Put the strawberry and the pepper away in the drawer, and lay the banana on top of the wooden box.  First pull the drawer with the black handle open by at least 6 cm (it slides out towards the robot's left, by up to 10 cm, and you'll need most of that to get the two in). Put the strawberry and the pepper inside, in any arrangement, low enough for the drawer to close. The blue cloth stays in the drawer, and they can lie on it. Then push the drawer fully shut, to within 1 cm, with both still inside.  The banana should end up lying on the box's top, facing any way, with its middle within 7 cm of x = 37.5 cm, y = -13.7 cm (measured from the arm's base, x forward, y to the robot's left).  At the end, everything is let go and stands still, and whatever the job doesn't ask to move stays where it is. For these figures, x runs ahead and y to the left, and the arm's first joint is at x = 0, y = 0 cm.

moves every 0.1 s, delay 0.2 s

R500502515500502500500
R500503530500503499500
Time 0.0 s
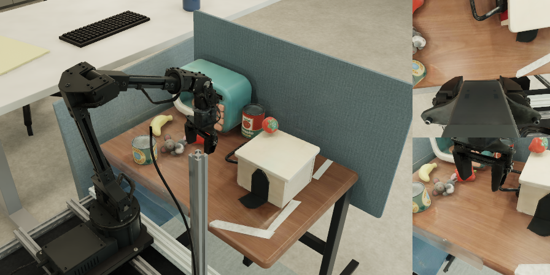C535 R493653454499600498437501578056

R499504535500502499500
R499504537500501499500
R500503538501502499500
R499503536500502499500
R499502536500502499500
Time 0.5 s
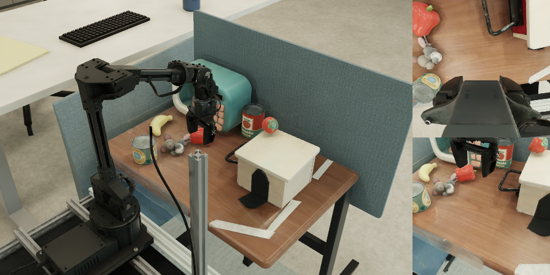C535 R494653470499600499443501582056

R499501537500502499500
R499502535500502499500
R498503535499503500500
R498503537499503500500
R498503533499502499500
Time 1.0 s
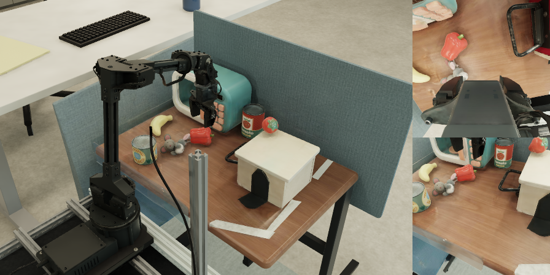C535 R494653487501600501449499586056

R497511528499504499500
R498516525500506499500
R499515519499504499500
R499515510499504499500
R499515505500504499500
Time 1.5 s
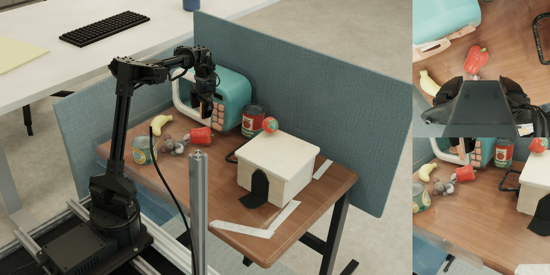C535 R493658500499600500458499591056

R501514503500503498500
R500512501500502498500
R500510501499502499500
R500508501
R500508501500501498500
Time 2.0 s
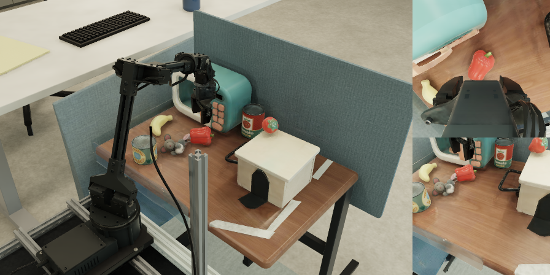C535 R493663502499600501464499593056

R500508502500502498500
R500508502
R500506501
R500503500
R501501501
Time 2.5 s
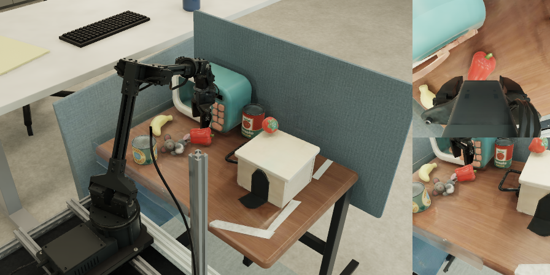C535 R493667502499600500466499594056

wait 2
R503500499505506499500
R505499497509512500500
R504499496509512502500
R504498499510512503500
R501508501507509504500
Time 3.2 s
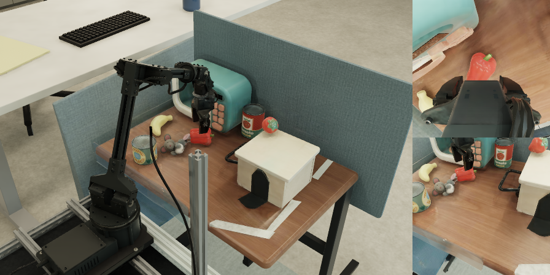C535 R493670502501600507476493597056

R498516502503504502500
R495521504502502502500
R495522504501502503500
R495520503500502503500
R496515502501502503500
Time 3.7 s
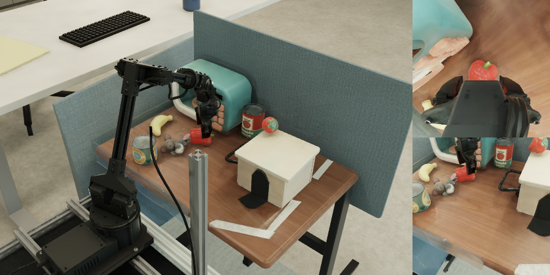C535 R494677502502599512481488597056

R496507502501502503494
R497502501501502503494
R497500501501502503487
R497500502501502502487
R497500502501502502487
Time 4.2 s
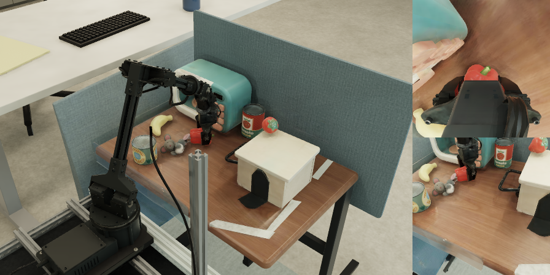C535 R494680502502599512481488598049

R497500501501501503487
R497500501501501502494
R499501500500501501494
R501487499500500500494
R503474497501500500504
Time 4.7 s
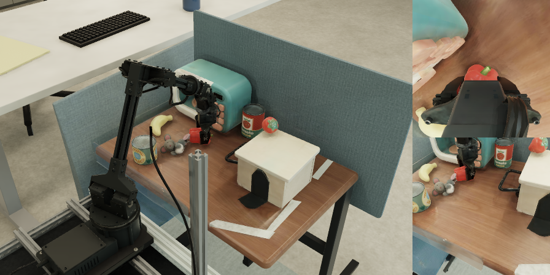C535 R493680503500599513483487598048

R505466496
R506461497
R505473500
R504487501
R502495500
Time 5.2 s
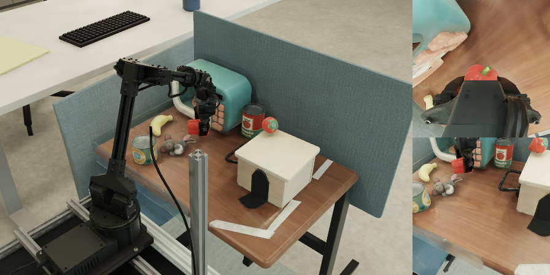C535 R493670502499599513483487598048

R502495500
R502495500
R502495500
R502496500
R502497500
hold
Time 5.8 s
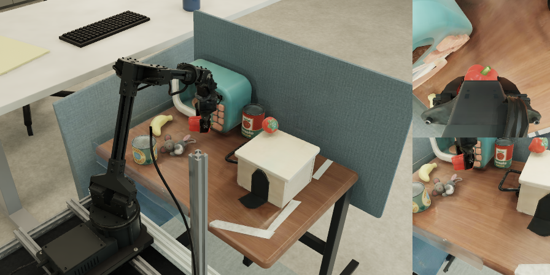C535 R494669502499599513483487598048

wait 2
R500476498498500501500
R500453496497499502500
R503441498499500500500
R504441497499500500500
R504455497499493499500
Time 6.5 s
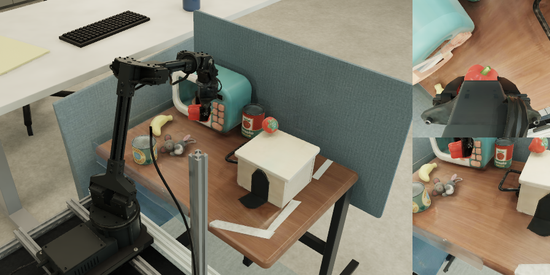C535 R493650500495600509482491598048

R505468496500487498500
R512486489500483499500
R519497483500482499500
R522501478499483499500
R522501478500483500500
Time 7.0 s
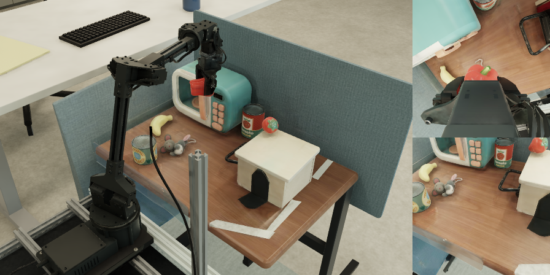C535 R498639496495600507458491590048

R520502478500483501500
R520503478500483501500
R520503478500483501500
R519503478500483501500
R519504478499483501500
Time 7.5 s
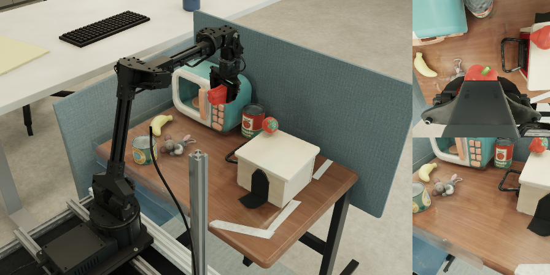C535 R511639484495600505426493567048

R520503479500483501500
R520503479500483502500
R521504478500483502500
R521504479500483502500
R521505479500483502500
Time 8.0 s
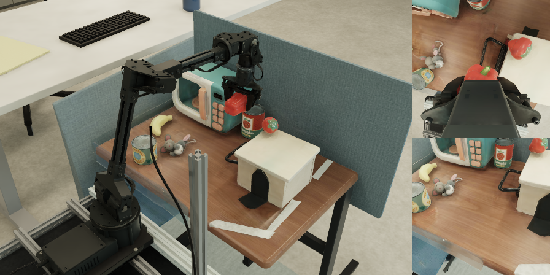C535 R519638474494600504409493541048

R521507479500483502500
R522507478499483502500
R522506478499483502500
R522507477499483501500
R522507476499483501500
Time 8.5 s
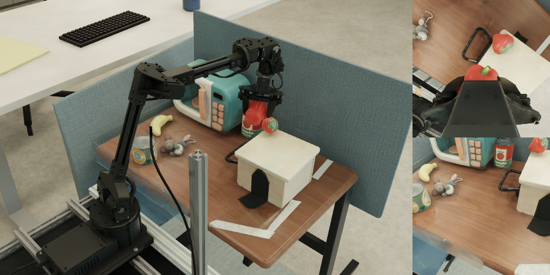C535 R530638465490599503401490506048

R523507475499483502500
R520510478498487501500
R517514481497490501500
R511519487496494501500
R507523491496498500500
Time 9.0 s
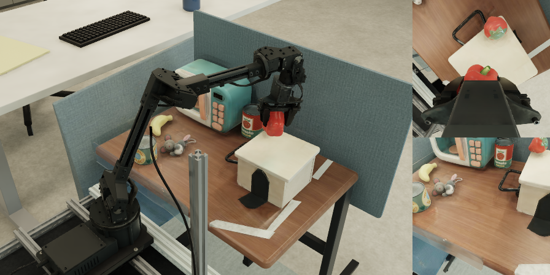C535 R539640457488599504404489476048

R504524493496499499500
R503523494496499500500
R503519494496499500500
R503513494496500499500
R503512495496499499500
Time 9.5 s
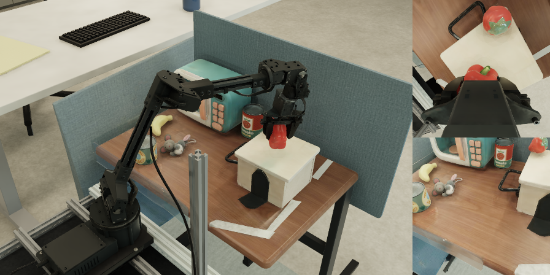C535 R539648456486599503404487475048

R503513495496499499500
R502514495496499499500
R503514495496499499500
R503513495496499499500
R502513495496499499500
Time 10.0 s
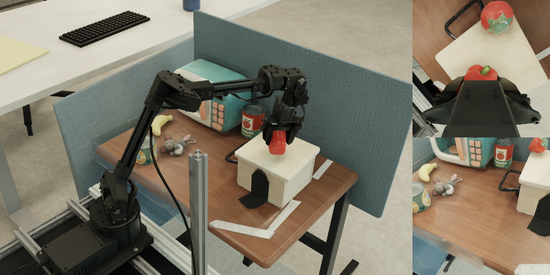C535 R539651456486599503404487475048

R503510495496499499500
R503507495496499499500
R503506495496499499500
R503506495496499499500
R503506495496499499500
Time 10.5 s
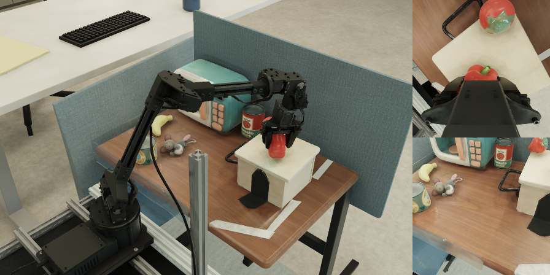C535 R539653456486599503404487475048

R503506495496499499500
R502505496497499499500
R501503498
R500501499
R500501499
hold
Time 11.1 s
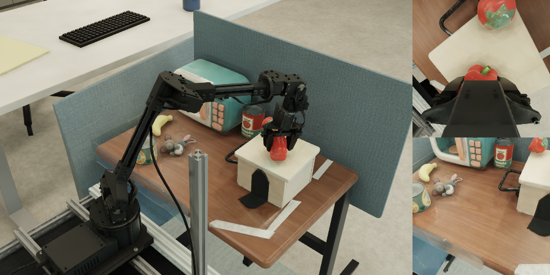C535 R540654455487599501404487475048

hold
hold
R500500500500500500514
R500500500500500500509
R500500500500500500506
hold
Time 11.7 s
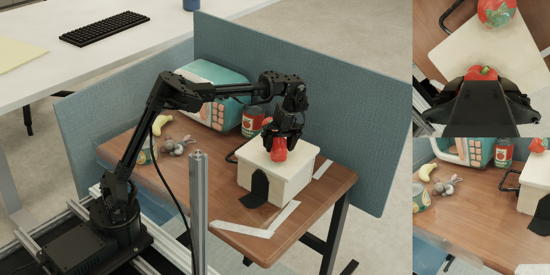C535 R540654454487599500404487475055

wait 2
R502482502
R504465504
R500463509500497499500
R495470513500495499500
R484485519502490498494
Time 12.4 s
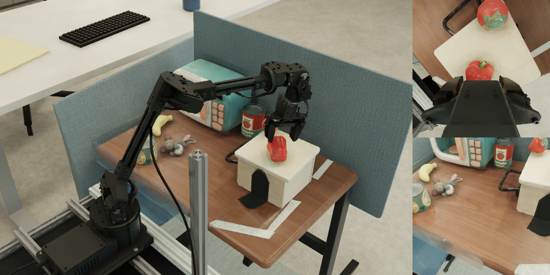C535 R542644455488599501404489474055

R475497527503484496494
R479500521502488498487
R480494521503487496487
R476497524503484495487
R481497517502489497487
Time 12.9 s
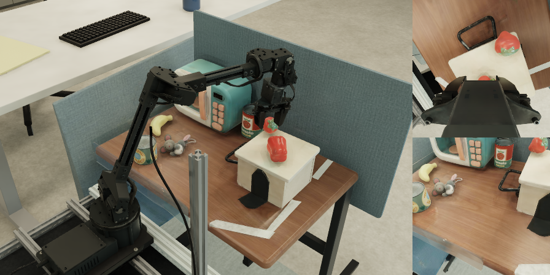C535 R533643465491600500412492453038

R479497521502487496487
R477500524502484495489
R479508520502485496494
R482515517502487497500
R490525507501492499500
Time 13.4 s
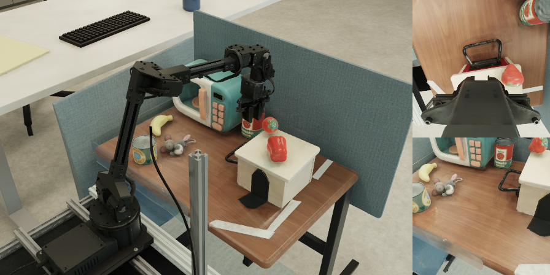C535 R524647475497600502426499433020

R497530502500495499500
R498519500
R499521499500497501500
R500529500500496500500
R499524499
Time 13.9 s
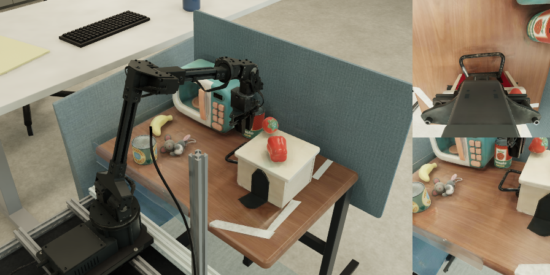C535 R523656476500600504431503428020

R499521499
R501520499500499500500
R500521498
R499514499
R499511500
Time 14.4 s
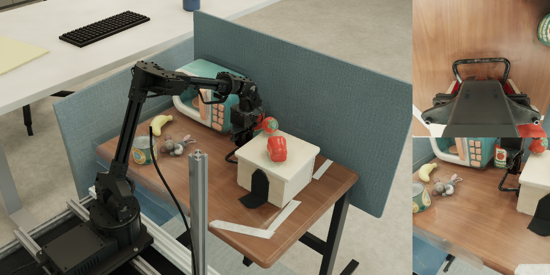C535 R523668476500600503433502426020

R500510500
R500510499
R499509499
R499508500
R500508500
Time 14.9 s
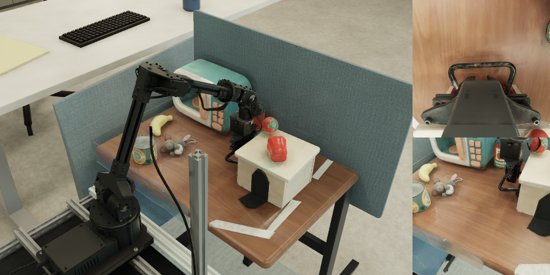C535 R523673476500600503433502426020

R500508500
R499506499
R499503499
hold
hold
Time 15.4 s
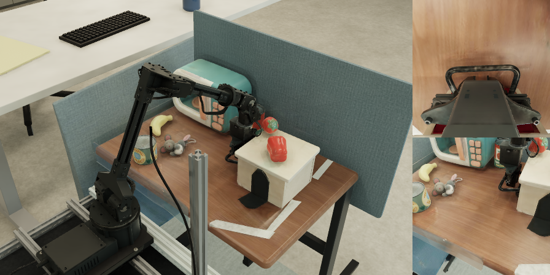C535 R523675475499600502433501426020

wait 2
R495498505
R491496509
R486496513
R481496517
R475497522
R468498528
R475499522501497501500
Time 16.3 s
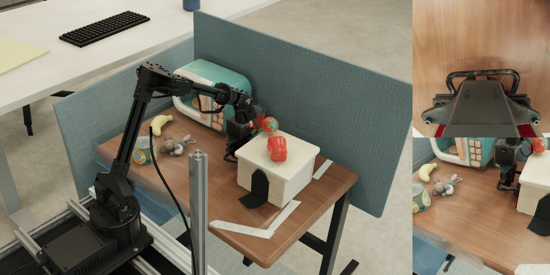C535 R519676479499600501431500427020

R476499521501497501500
R477499520
R477499520
R482498516
R484497515
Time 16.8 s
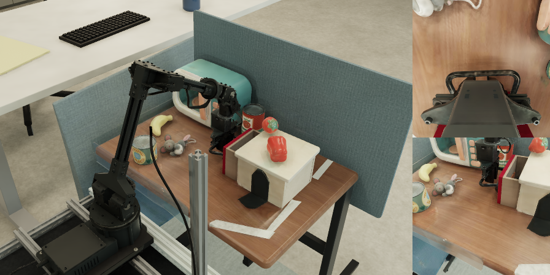C535 R509676487499600500433500426020

R485497514
R486497513
R486497513
R487497512
R488497512
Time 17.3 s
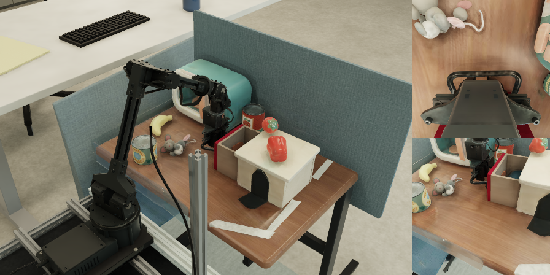C535 R505676490499600500434500425020

R488498512
R488498511
R490498509
R492498508
R493498506
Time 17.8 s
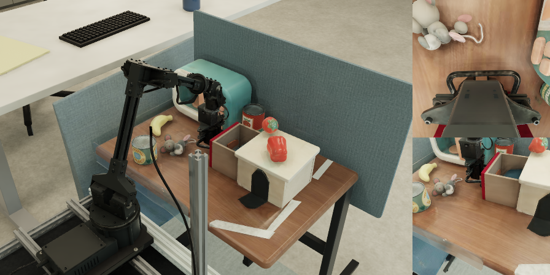C535 R502676493500600501434500425020

R493498506
R493498506
R494498505
R495498505
R497499503
R498499502
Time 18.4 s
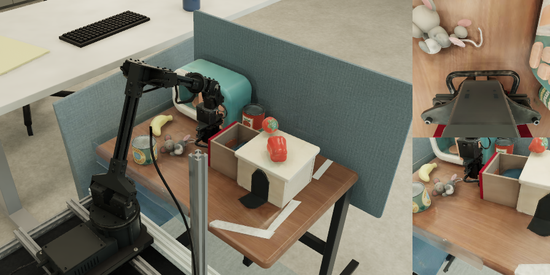C535 R502675494500600501434501425020

R498499501
hold
R505490496
R511481491
R511463492
R511448493
R518443492502501499536
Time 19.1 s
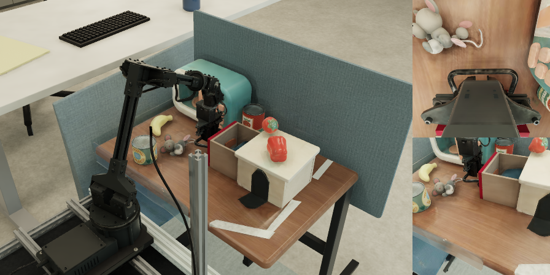C535 R501667494498600499435498424020

R526445488502501499536
R539455482502501499522
R547463478502502499505
R547479477
R544494478
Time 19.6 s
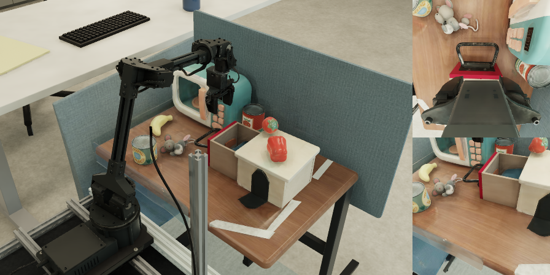C535 R515642490500600504436503424055

R540503478
R529503482
R525503484
R524502485
R523503485
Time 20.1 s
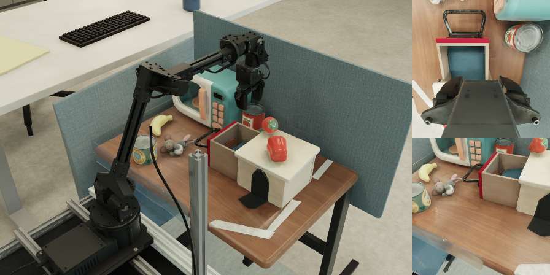C535 R528641485501600504435503424055

R520504485
R517503486
R515502487
R514502487
R513502488
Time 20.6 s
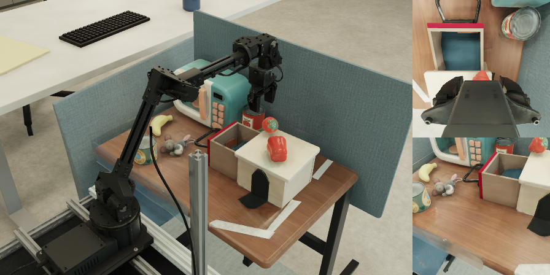C535 R534642483500600504435503425055

R513502488
R513502487
R511502488
R507502490
R506502490
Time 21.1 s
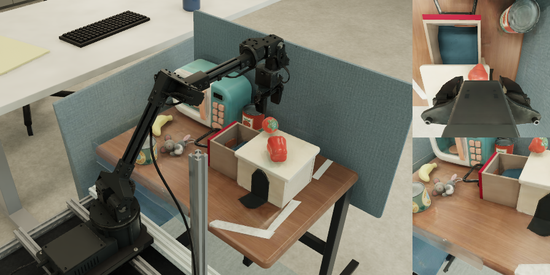C535 R538642481500600504434503425055

R505501491
R505501491
R505501491
R504501493
R503501495
R501501498
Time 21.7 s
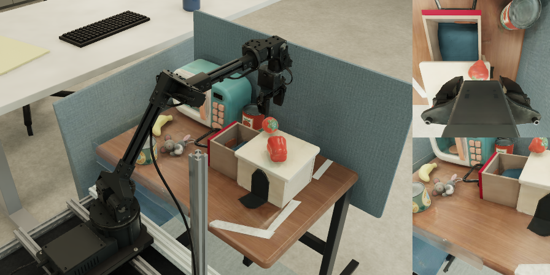C535 R539642479500600504434503425055

hold
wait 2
R501510499
R500521499
R500524499
R500519500
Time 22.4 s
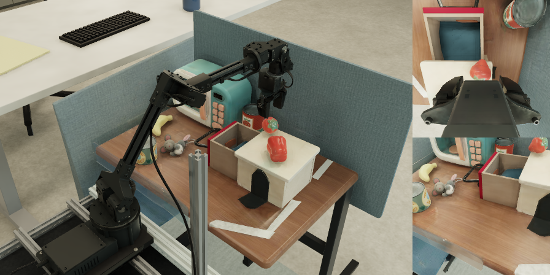C535 R539647479498600502434500425055

R501512500
R501509500
R501509500
R501505500500500499494
R501501501500499499494
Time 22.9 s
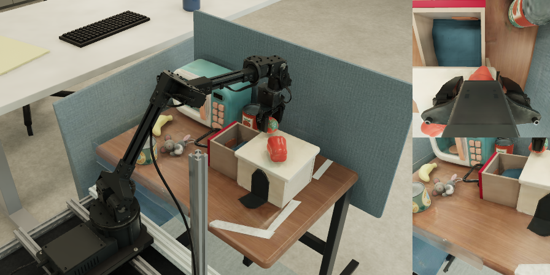C535 R538655479497600502434500425054

R501498500500500499487
R501498500500500499487
R501499500500500498487
R501499500500500498487
R501498500500500499487
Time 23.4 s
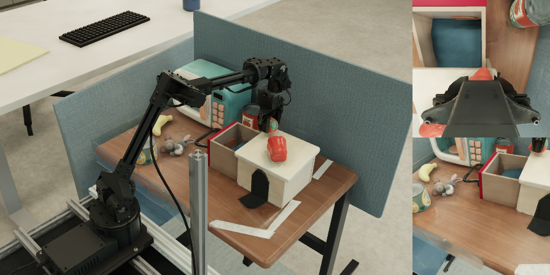C535 R538655479497600502434500425039

R501500500500500500487
R500500500500500499494
R500499500500500499494
R500490500500500500494
R500482500500500500504
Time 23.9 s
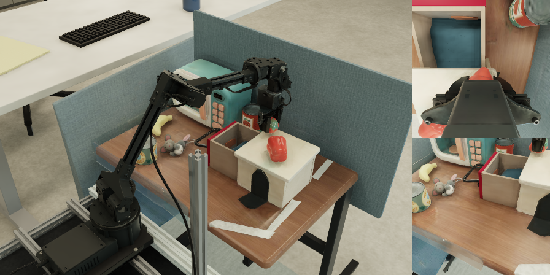C535 R539655479498600503434501425038

R500486500
R500495499
R499498499
R499498499
hold
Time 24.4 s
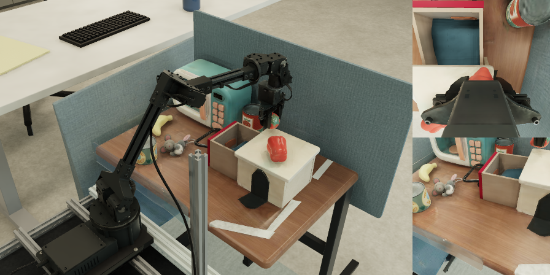C535 R539652479499600503434501425038

hold
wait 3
R486499499497500496500
R471500498494500493500
R475497499496500494500
R472495504497498493500
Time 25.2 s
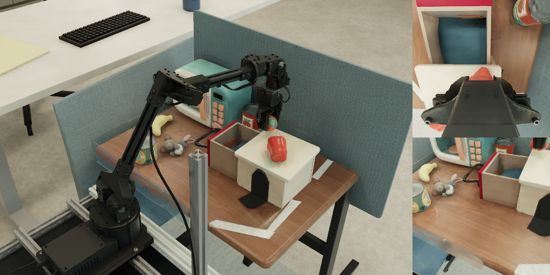C535 R534653475501600497433498426038

R468499501494499491500
R475499502496499494500
R482506504497498494500
R486516500495499492500
R491526499495499493500
